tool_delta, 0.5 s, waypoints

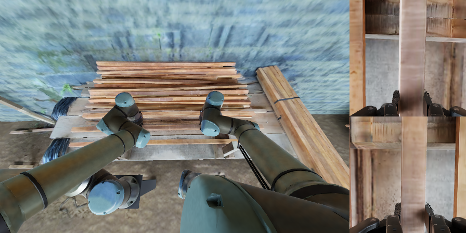R 183 697 311, 1 100 0, 2 -1 -100, 32. L -228 698 304, 0 100 0, -2 0 100, 32. Camera 826, 0 87 49, 100 0 0

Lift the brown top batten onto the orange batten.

R500516509500500500468 L500485508501500501468
